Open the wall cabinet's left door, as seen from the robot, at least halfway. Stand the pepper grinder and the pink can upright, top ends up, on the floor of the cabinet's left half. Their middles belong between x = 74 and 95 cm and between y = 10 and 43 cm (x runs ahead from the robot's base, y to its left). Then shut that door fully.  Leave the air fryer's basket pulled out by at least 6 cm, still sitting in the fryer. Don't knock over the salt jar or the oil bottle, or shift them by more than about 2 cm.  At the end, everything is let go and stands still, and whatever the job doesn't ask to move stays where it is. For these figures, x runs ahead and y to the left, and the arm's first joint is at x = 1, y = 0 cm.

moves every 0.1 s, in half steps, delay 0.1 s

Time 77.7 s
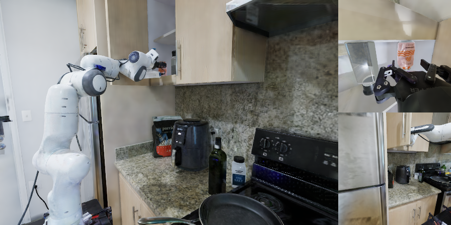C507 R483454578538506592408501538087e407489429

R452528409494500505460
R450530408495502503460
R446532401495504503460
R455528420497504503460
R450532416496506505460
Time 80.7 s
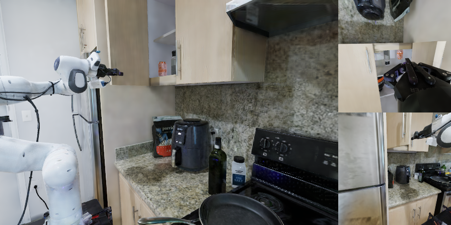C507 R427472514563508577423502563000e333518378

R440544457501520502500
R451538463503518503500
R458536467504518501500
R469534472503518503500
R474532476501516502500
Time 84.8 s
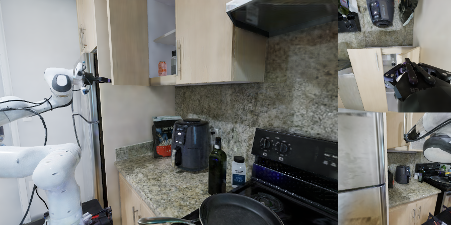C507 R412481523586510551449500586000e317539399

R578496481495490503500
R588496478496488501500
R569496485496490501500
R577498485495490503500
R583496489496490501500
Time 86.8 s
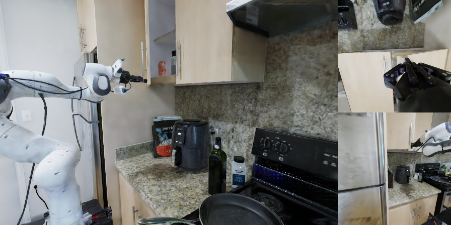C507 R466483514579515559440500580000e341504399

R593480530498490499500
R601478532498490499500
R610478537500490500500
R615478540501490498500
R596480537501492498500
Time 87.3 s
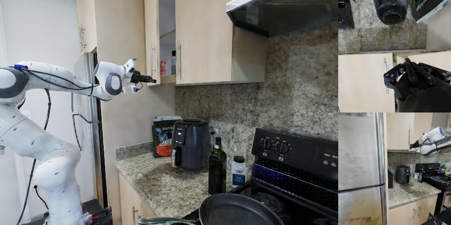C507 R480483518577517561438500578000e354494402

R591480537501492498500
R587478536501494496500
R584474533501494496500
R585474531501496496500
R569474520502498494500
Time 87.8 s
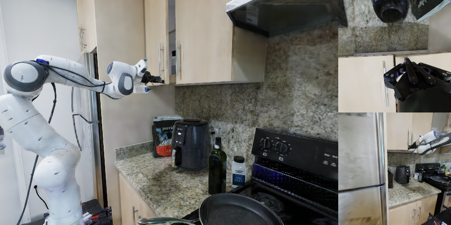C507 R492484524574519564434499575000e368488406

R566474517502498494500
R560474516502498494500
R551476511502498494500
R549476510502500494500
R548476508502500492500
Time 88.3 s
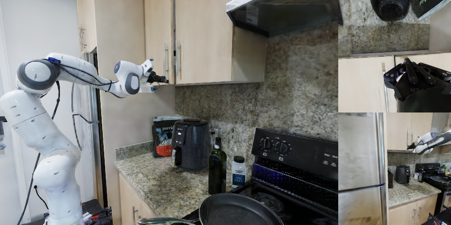C507 R498484528573520566433499574000e376486409

R543476504502500492500
R543478504502500492500
R543478504502500494500
R541478504502502494500
R543478504500502494500
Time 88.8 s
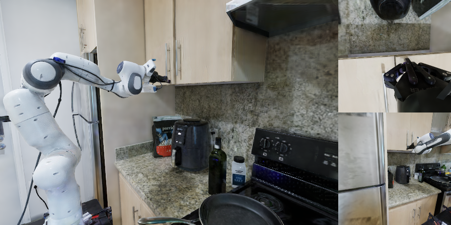C507 R501484530572520566433499574000e379485410

R544478505500500494500
R541478502
R537480501
R534480498
R531480494502502494500
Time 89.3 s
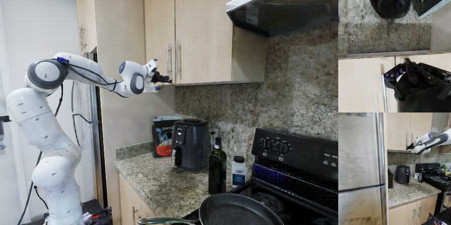C507 R503484531572520567432499574000e381485411

R529480494502502494500
R529480494502502494500
R526482495
R500500500500500500500
hold
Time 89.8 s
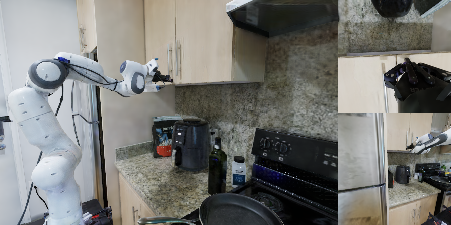C507 R505483531572519566433500574000e382485411

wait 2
R479508479497500503500
R458516458494500507500
R441526439491500510500
R435544424485502514540
R433560416482502520540
R438572415481502522540
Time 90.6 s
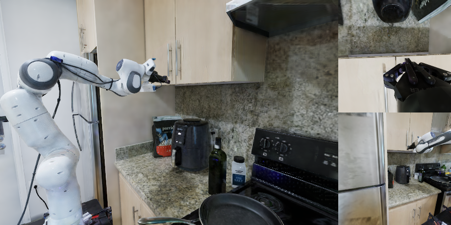C507 R499485526571525566432501573008e378485406

R450584421481502523540
R465596429480500525539
R475602436479500527530
R482604442479498527521
R484604447479498527512
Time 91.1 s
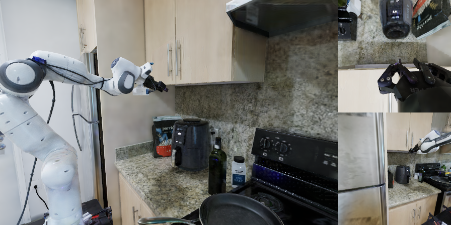C507 R493500516567543560432502574052e371487397

R483602451479496527500
R484602456479496527500
R483602459479496527500
R484602462482496526500
R488602469482496526500
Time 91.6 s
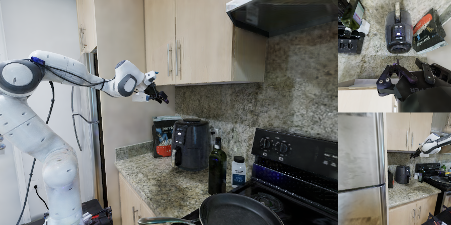C507 R493519508559562553432503573060e371487394

R493604475482496526500
R497604480482496526500
R501604488484496527500
R507604492484496525500
R507604496484496525500
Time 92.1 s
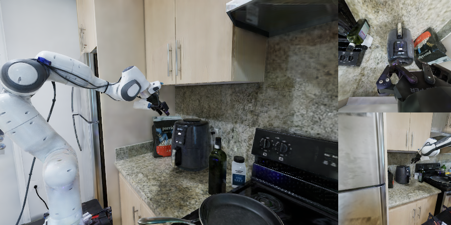C507 R493537504549576544431503572060e375486396

R512604501485496523500
R515600505485496523500
R521598508486498521500
R526594510486498521500
R530592511484498520500
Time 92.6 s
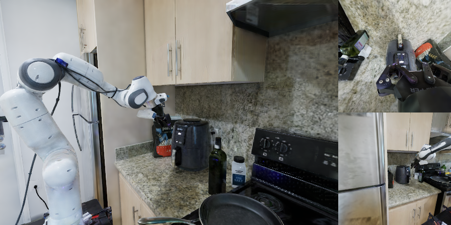C507 R495557504538585537429501570060e385484402

R532586512484498518500
R526562510488498513500
R524552511490498512500
R518544509491498510500
R515538506491500508500
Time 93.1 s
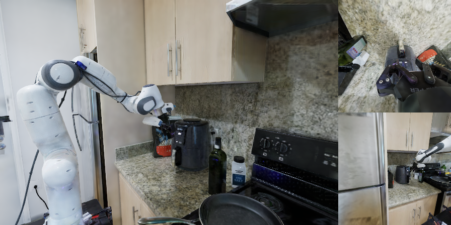C507 R499571506530591530428500569060e396484409

R513534504491500508500
R512528503494500507500
R510522501494502507500
R508520500494502507500
R506518500494502507500
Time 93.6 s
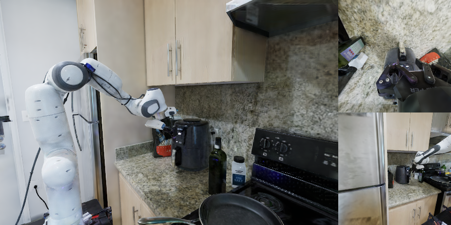C507 R501577508526593527427501568060e401484412

R506518500496502505500
R506516500496502505500
R504512499496502505500
R504506499
R503500497
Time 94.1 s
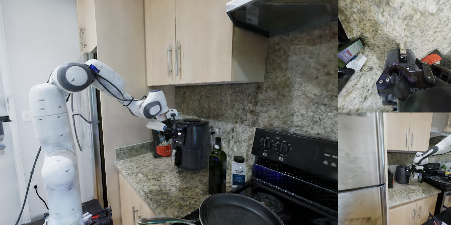C507 R502581508524594526427500568060e404485414

R501498496
R502498494
R500498494
R499498496
hold
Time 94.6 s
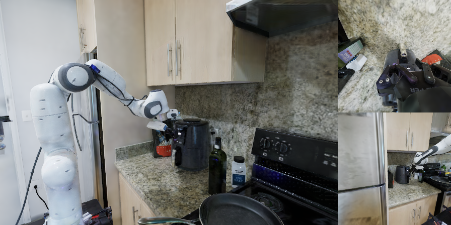C507 R503581508523594525427500568060e405485414

hold
hold
hold
R506528508
R514556517
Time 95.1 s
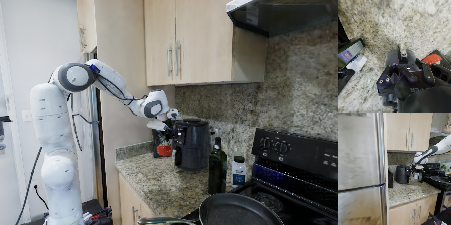C507 R502581508523594524427500568060e405485415

R522582525501498498500
R524574526
R524576526
R522566525
R522558525
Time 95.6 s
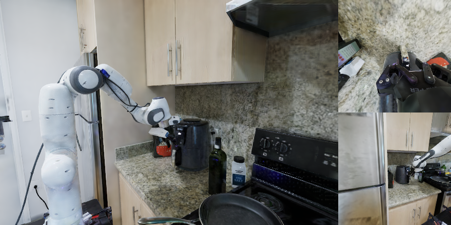C507 R505593510522595523427501568060e412487419

R520550523
R517536520
R516530517
R514524517
R513522514
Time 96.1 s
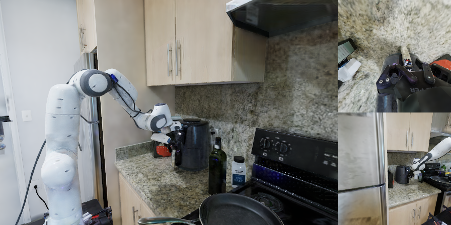C507 R507601513522595523427501568060e418489422

R513520514
R511520514
R511518512
R511518512
R510514509
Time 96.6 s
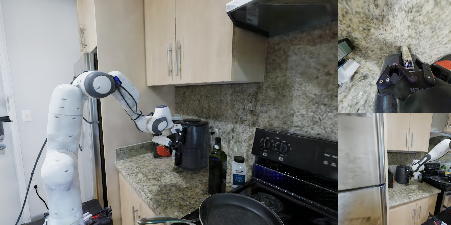C507 R508605514522595523427501568060e421491424

R508508509
R507504506
R507500506
R507500506
R507500506
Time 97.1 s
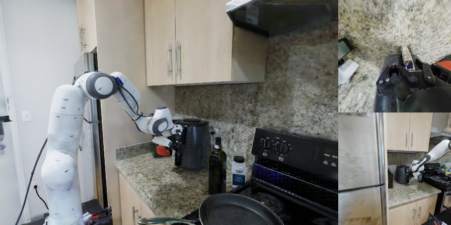C507 R508606515522595524427500568060e422491425

R503502503
hold
hold
hold
hold
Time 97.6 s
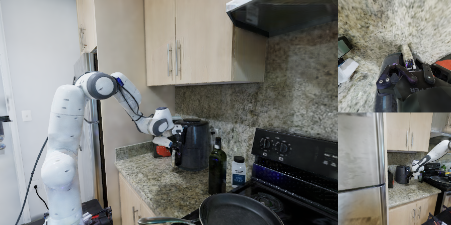C507 R509606515524594525427500568060e423492425

R496500499
R496500499
hold
hold
hold
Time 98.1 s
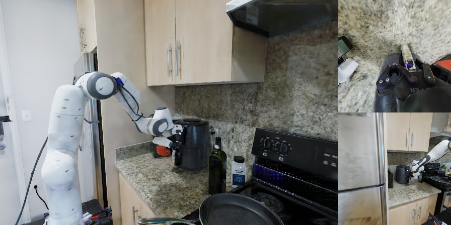C507 R509607515524594525427501568060e423492425

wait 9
R498498499500500500460
R498498499500500500460
R498498499499500502460
R498498499499500502460
R498500499499500502462
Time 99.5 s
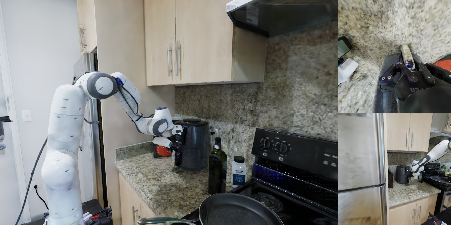C507 R509606515524594525427501568034e423491425

R498500501499500502470
R498500501499500502470
R498500501499500502470
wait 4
R490500493
R482500484
R468500468
R453500453
R444500442
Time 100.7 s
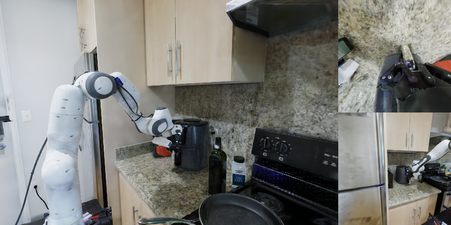C507 R508606514523594525427500568031e421491424

R442500441
R449500445
R462500460
R470500468
R474500474
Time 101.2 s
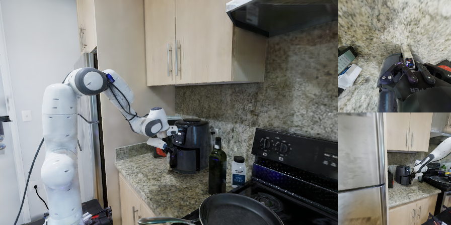C507 R500606506522595523427500568031e415488420

R478500477
R480500477
R479500479
R481500480
R481500480
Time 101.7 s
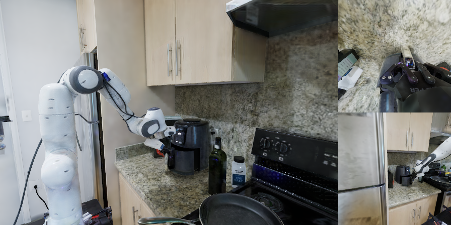C507 R497606502522595523427500568031e411486418

R486500485
R489500488
R494500492
R495500494
R497500497
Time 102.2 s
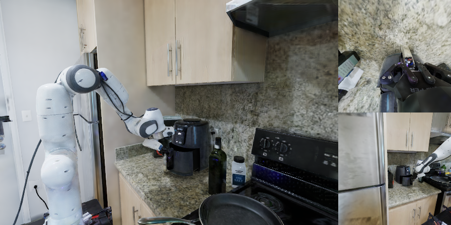C507 R496606501522595523427500568031e409486417

R497500497
R497500497
hold
hold
hold
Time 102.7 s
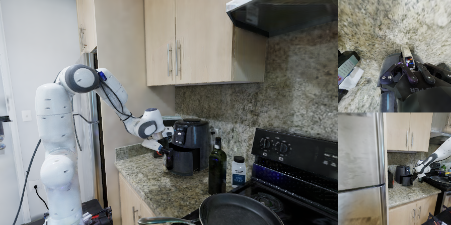C507 R495606500523594524427500568031e409486417

hold
hold
hold
R502500501500498500530
R502500501500498500530
R502500501500498500530
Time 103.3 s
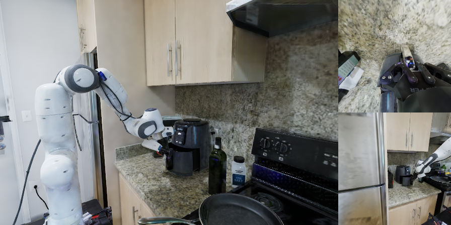C507 R495607500523594525427500568034e408486417

R504498501500500500522
R506496500502502499513
R508496500
R506498500
R506500500
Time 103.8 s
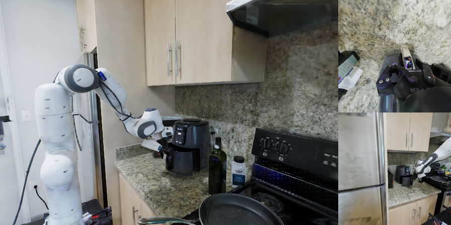C507 R494606500523594525426500568060e408486417

R504500499
hold
hold
hold
hold
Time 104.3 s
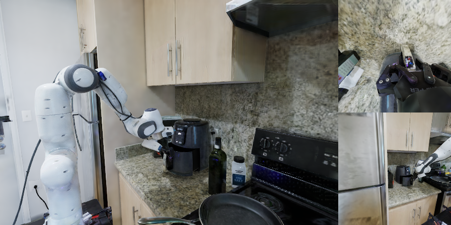C507 R495606500524594525427500568060e407485416

R489458488
R478416477
R459378461498500501527
R445356446498500501527
R431352438498498501524
R422358431498498501515
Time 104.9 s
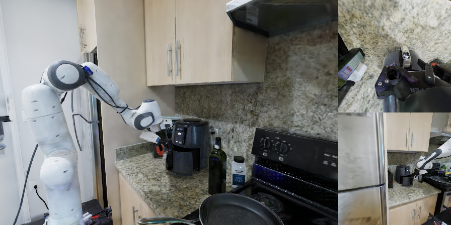C507 R492591497524594526427499568077e396484410

R436404448498498501506
R454448466
R472484481
R484504491
R492508498
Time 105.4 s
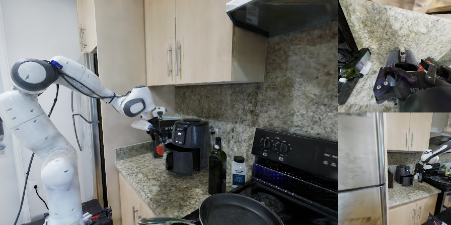C507 R484575489524594526427500568087e379485400

R499502504
R500498506
R502496507
R503496505
R505496506
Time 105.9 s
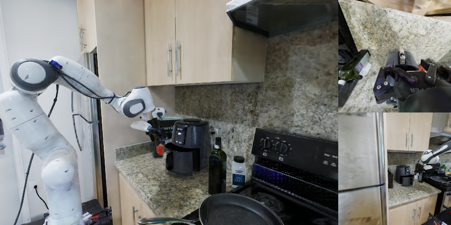C507 R483576488523594525426500568087e379485400

R505496506
R505498506
R503500503
hold
hold
hold
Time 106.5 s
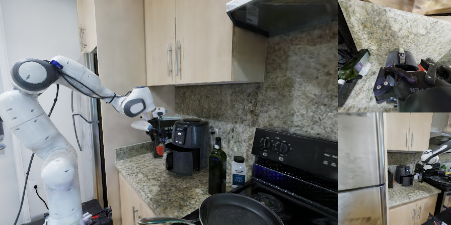C507 R484576489523594525426500568087e379485400

hold
hold
hold
hold
hold
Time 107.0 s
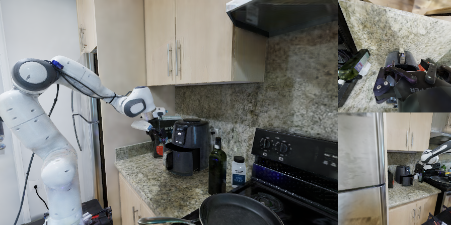C507 R484576489523594525426500568087e380485400

hold
hold
hold
hold
hold
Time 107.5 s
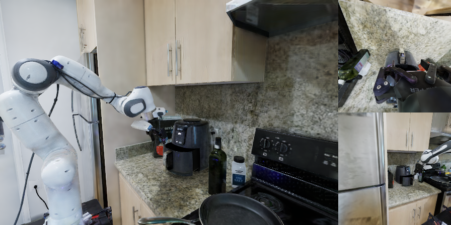C507 R484576489523594525426500568087e380485400

hold
hold
hold
hold
hold
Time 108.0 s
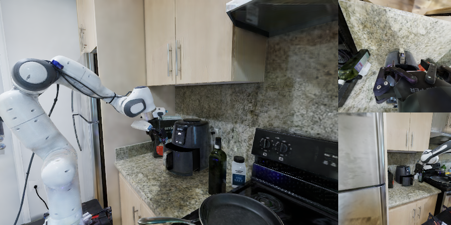C507 R484576489523594525426500568087e380485400

done
